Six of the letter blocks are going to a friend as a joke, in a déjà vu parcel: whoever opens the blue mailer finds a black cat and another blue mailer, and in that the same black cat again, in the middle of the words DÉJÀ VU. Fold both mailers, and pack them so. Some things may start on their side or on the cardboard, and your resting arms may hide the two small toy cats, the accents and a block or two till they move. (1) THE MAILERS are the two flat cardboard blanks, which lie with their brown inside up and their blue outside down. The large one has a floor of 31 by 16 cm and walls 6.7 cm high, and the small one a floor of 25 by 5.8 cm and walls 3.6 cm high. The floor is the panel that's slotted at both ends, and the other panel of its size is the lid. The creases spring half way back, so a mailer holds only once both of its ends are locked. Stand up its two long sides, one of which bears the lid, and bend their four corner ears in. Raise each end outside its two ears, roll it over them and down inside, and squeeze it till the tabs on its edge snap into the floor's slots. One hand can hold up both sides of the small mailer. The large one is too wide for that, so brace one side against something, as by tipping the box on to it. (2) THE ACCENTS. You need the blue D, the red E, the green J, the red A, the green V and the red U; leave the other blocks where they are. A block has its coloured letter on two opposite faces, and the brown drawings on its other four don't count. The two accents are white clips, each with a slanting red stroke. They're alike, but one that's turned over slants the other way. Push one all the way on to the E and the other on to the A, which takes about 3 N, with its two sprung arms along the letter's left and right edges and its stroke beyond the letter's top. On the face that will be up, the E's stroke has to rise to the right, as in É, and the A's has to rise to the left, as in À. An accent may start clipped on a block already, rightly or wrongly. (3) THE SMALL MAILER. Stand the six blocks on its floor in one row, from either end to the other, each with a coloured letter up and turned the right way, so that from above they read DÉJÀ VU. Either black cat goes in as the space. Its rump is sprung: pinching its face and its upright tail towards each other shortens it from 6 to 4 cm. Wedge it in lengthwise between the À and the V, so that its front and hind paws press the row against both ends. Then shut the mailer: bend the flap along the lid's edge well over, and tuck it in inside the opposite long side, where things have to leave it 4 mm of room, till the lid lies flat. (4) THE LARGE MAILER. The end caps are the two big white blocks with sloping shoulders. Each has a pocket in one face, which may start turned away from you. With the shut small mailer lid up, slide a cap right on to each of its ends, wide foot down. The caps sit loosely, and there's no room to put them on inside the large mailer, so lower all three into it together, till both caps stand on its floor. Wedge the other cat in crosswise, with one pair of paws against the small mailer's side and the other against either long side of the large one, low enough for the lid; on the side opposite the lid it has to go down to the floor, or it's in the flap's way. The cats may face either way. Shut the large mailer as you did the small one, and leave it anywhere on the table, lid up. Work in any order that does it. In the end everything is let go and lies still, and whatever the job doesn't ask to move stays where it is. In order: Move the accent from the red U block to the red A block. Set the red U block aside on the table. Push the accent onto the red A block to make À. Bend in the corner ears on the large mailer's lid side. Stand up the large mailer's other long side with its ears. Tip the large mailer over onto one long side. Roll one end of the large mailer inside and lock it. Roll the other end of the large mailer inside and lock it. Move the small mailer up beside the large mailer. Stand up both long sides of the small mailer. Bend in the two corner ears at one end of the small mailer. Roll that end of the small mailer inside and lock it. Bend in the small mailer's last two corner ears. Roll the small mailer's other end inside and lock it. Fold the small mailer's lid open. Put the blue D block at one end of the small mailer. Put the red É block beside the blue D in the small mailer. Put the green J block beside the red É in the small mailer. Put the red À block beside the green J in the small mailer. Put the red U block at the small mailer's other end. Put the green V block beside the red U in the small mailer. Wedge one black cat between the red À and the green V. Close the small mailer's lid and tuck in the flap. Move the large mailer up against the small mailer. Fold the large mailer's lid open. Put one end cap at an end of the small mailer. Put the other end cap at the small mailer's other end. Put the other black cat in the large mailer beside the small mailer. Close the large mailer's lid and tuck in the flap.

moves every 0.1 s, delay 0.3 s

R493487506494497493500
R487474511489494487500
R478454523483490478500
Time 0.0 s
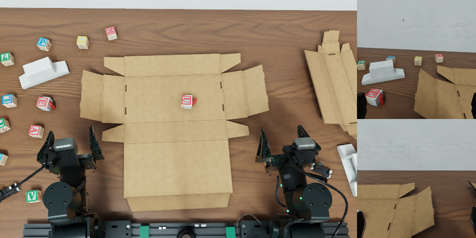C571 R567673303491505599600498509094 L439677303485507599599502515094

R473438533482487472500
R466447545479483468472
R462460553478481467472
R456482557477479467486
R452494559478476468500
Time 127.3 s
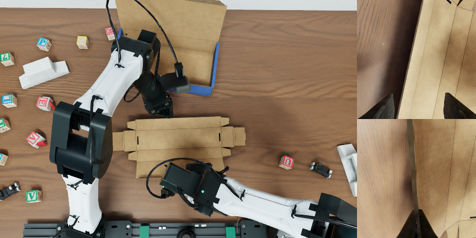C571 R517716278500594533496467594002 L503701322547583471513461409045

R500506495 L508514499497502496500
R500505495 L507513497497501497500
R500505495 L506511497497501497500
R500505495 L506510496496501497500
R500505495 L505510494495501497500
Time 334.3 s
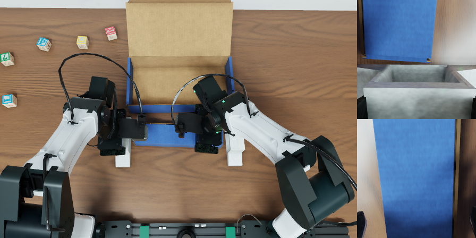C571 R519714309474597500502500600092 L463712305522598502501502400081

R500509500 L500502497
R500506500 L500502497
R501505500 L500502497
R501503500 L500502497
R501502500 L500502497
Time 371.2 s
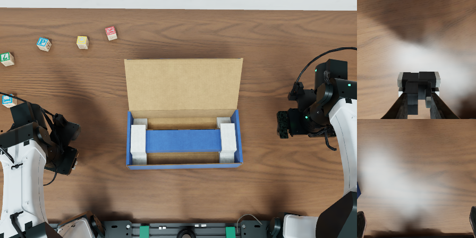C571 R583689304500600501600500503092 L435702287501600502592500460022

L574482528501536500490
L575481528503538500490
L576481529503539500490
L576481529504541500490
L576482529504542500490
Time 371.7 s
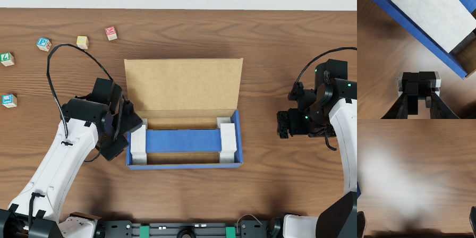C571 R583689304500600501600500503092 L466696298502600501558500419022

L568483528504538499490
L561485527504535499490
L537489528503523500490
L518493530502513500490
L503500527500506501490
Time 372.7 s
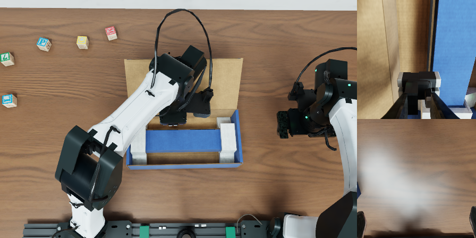C571 R583689304500600501600500503092 L499697318500600499502499400022

L501498502
L501498502
L501498502
L501498502
L501498502
L501498502
L501498502
L501498502
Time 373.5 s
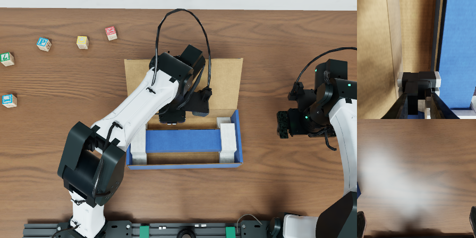C571 R583689304500600501600500503092 L499697318500600500501500400022

L501498502
L501498502
L501498502
L500502502
L499505501500501500490
L498511499
L496517497498500501490
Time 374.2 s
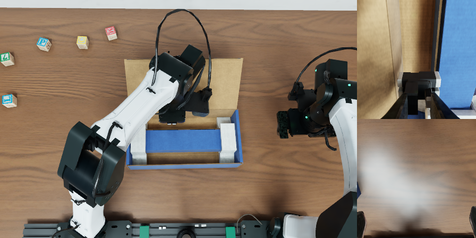C571 R583689304500600501600500503092 L499697319501600500501500400022

L495522495497499502490
L494524493496499502490
L495519494496500502490
L496515495497500502490
L495510495
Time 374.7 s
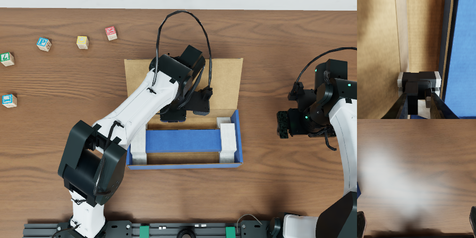C571 R583689304500600501600500503092 L500700320502600502500502400022

L495508495
L495512494
L494517493497499502490
L494520493497499502490
L494521493497499502490
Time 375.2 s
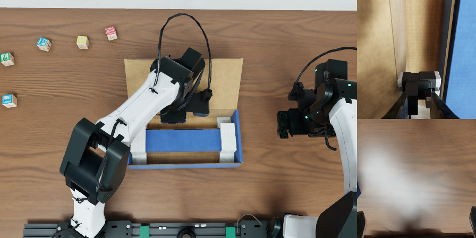C571 R583689304500600501600500503092 L500703321502600502500502400022

L494521494497499502490
L495520494497499502490
L495515494497499502490
L494511494497499502490
L495509494
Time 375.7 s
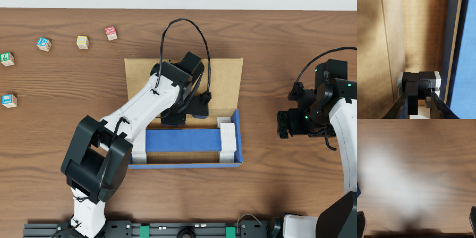C571 R583689304500600501600500503092 L501707321503600502500502400022

L495508494
L494508494
L494508494
L495507494
L497504496
L499502498
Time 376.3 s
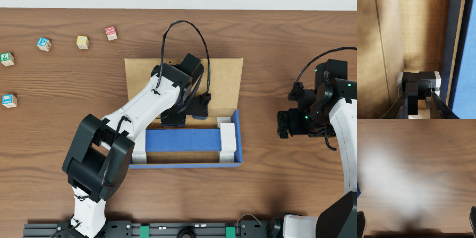C571 R583689304500600501600500503092 L500709320502600501500501400022

hold
hold
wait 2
L501500500500500499514
L500500500500500499509
L501497499501500499512
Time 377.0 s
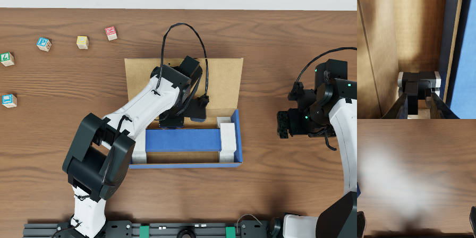C571 R583689304500600501600500503092 L499711319500600500500500400022

L502495498501500499505
L504492497501501499511
L506489496502502498508
L504493497502501499500
L501498498500500499500
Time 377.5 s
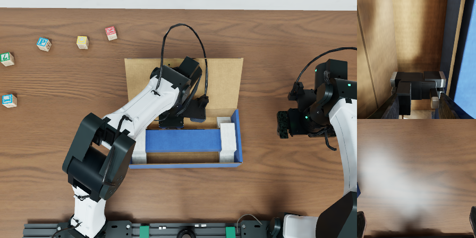C571 R583689304500600501600500503092 L499711319500600500501500400041

L501497498
L502497498
L504488504503500498500
L505480510505500497500
L505476510505500497500
L506473511505500496500
L506469507504500497500
L506468501503501498500
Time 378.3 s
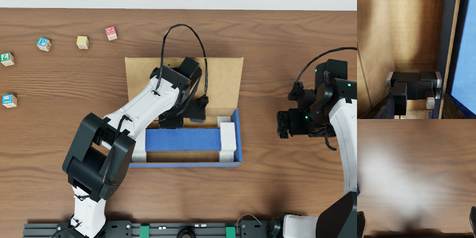C571 R583689304500600501600500503093 L499711319500600500501500400044

L505464499502501498500
L504461499502501498500
L505465504505500497500
L506471506506500496500
L506476505506500496500
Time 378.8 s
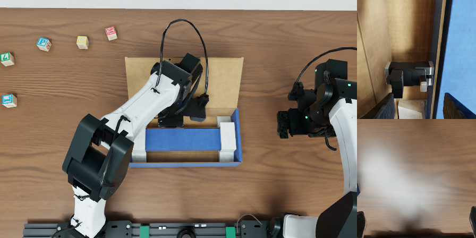C571 R583689304500600501600500503093 L498706318497600496501496400044

L506477505505501496500
L506477505505501496500
L506477505505501496500
L505481504505500496500
L504488502503500498500
L502496500
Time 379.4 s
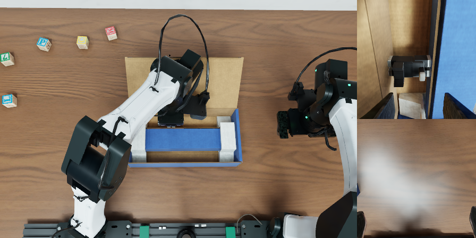C571 R583689304500600501600500503093 L498701319499600498501498400044

L502501499
L501502498
L501502499
L500502499
L500502500
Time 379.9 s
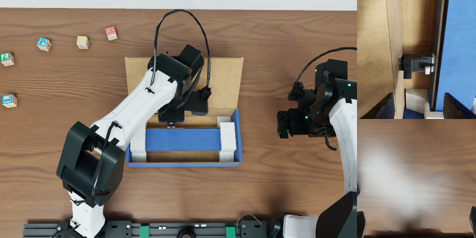C571 R583689304500600501600500503093 L499698319501600501501501400044

L500502500
L500502500
L500502500
L500502500
L500502500
R497506513499500500500 L502488502501500499500
R494512526498499500500 L504473505502501498500
R489514551500501500500 L506456508503501497500
R484511572504503499500 L507447509504501497500
R480507580506504499500 L499452504507502494540
R477506577505505500500 L491463498509503491540
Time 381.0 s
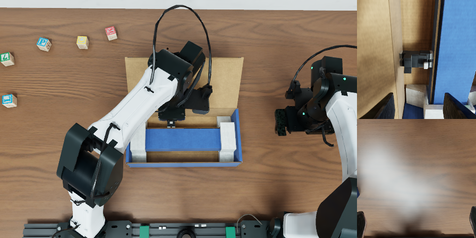C571 R582694310500600496600501504093 L499690320502600502501502400044

R481509556503504500500 L487470496515506487528
R485512537501502500500 L490467498522508482510
R491521512498502500500 L492471512522507483505
R495527499497501500500 L496479522518507486500
R499518502500501500500 L500495545509505491500
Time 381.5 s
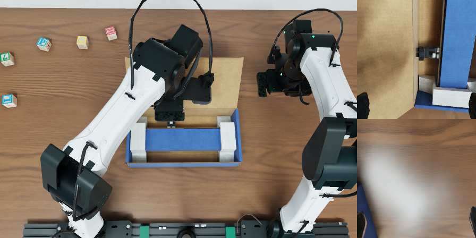C571 R575700337500600499600500503093 L499672322517596521499522402093

R502508506502502500500 L502506559503504495500
R501502509503502500500 L503517554498503498500
R500500506 L500528538495502499500
R499500505 L500530514494503499500
R499500505 L500529502494502498500
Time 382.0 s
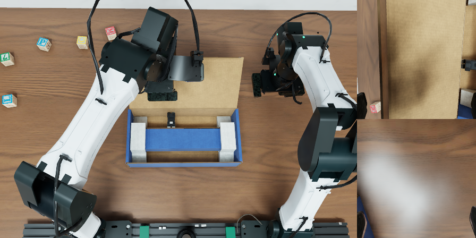C571 R574705338500600498600500503093 L499666338530588537501538408093

R499500505 L501529500495502498500
R499501505 L499536500494502499500
R500501505 L498529501495501499500
R500500503 L497524500496501500500
R500500502 L497519500496501500500
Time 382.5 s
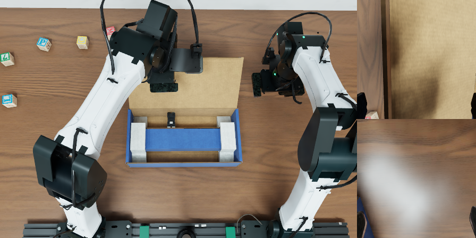C571 R574705338500600499600500502093 L500675343531590532501533406093

R500499503 L497516500497501500500
R500499502 L497515500497501500500
R500499502 L497515500497501500500
L497513499497501500500
L498509499
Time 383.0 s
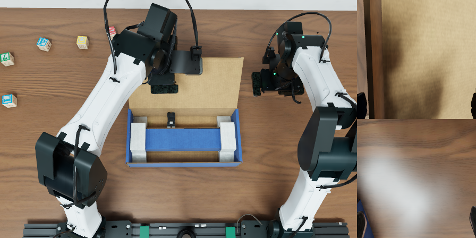C571 R574705339500600500600500502093 L500677344532590531501532405093

L500504500
hold
hold
hold
hold
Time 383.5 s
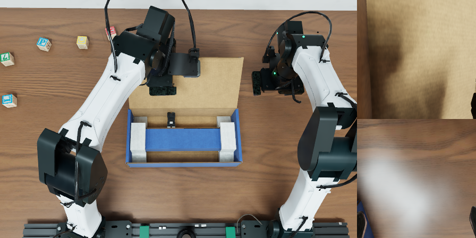C571 R574705339500600500600500502093 L499681343532591528500530404093

L503491485
L507482470501501499500
L505476454500500498500
L505466442500499497500
L505471435497499498500
L503478435495498498500
L500488435496497499500
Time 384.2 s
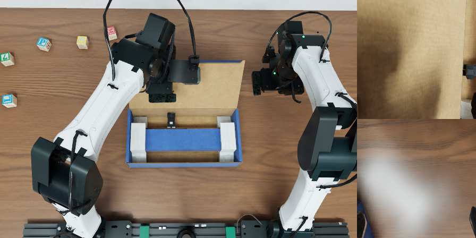C571 R574705339500600500600500502093 L500678333533591527499529404094

L497495435497496500500
R486500499500501500500 L496505436498495501500
R472500498500503500500 L494511440499495501500
R451500501501504500500 L495517451501495501500
R437500504502505501500 L495518461502495501500
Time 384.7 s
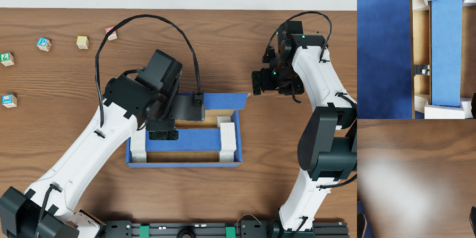C571 R574705339500600500600500501093 L500676306533592519497521402094

R430502504503505501500 L496517473503496500500
R429505501502506501500 L497514480504496500500
R433506498501506501500 L497513485505496500500
R436506497500505501500 L496515486504497501500
R450505495500504500500 L496515489504497500500
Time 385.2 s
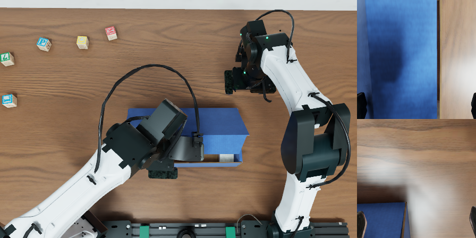C571 R549705340500600502600500502093 L500686290533593519497520402094

R463505491499503500500 L497514492504497500500
R474508485497503499500 L497509498504497501500
R480511482496503498500 L497505502503497501500
R482511483497502498500 L498500504503497501500
R482510485498500498500 L497498503502497501500
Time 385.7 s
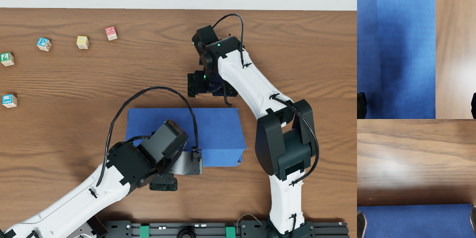C571 R527708339499600503600501502093 L500694285533592520497522403094

R490508488 L497498502502497501500
R497507492 L497498502502497501500
R502506495 L497498502502497501500
R503506496 L497498502502497501500
R503506496 L498498502
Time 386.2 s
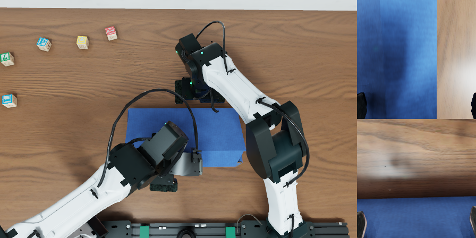C571 R520710335499600501600501503093 L500695285533592521498523403094

R503506496 L499498501
R503506496 L500498500
R503505496 L500498500
R502503497 L500498499
R501501499 L500498499
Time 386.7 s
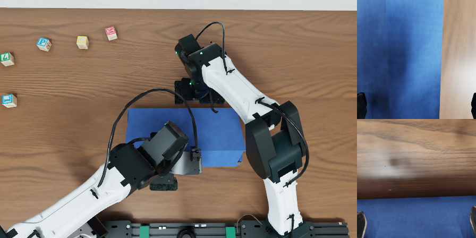C571 R520710334499600501600501502093 L499695286531592523500524403094

L500498499
hold
hold
hold
hold
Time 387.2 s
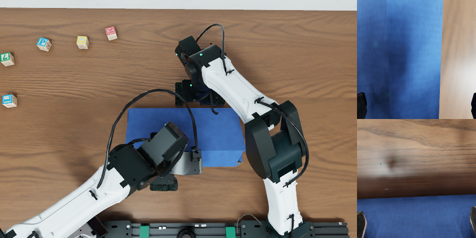C571 R520711334500600500600500502093 L500694286532592523500525403094

R501497494 L497510506499500502500
R501495488500501500500 L494519512498500504500
R500496491 L496523515499500504500
R498493497 L497523516
R497491499 L501511511501501500500
R497491498 L503502507502501498500
R497491498 L504499512
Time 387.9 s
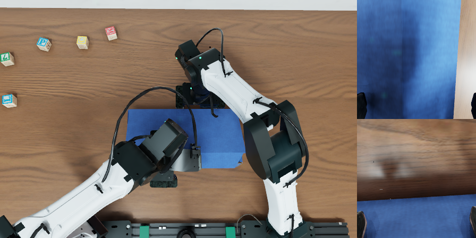C571 R521713332501600499600499500093 L499698289530592524501525403094

R497491498 L504498519501502498500
R497491498 L504499523
R497491498 L507498525500503498500
R497491497 L508496527500502498500
R496492497 L507498529
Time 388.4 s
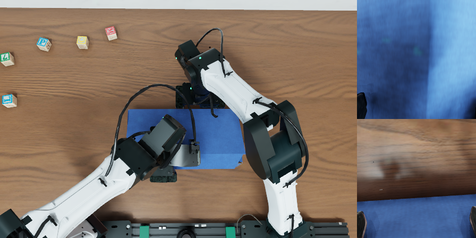C571 R521713332502600499600498500093 L499700293530592525501526403094

R496493495499498502500 L505499530
R496496495498498502500 L503501529
R496498495498498502500 L499507518504500500500
R496499495498498502500 L495512506506500501500
R496499495498498502500 L494517502508499502500
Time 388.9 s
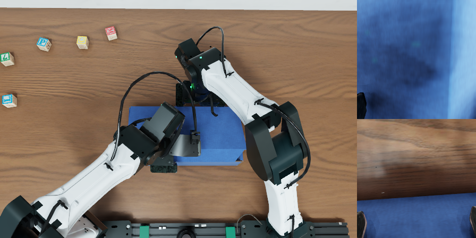C571 R521712334502600503600498499093 L500700299531592522499524403094

R497499496498498502500 L492520500509499503500
R497500497 L494520503509498503500
R497500497 L497518505509499502500
R498500498 L497514504505498502500
L496511501502499503500
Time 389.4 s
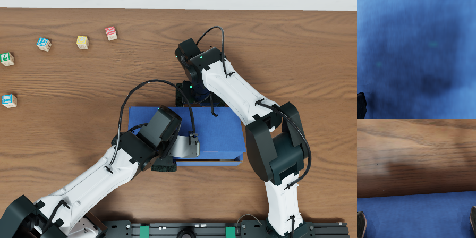C571 R521711333501600502600499499093 L500704300535588532499535406094

L496511501500499503500
L496511500499499503500
L496511500499499503500
L496511500499499503500
L496511500499499503500
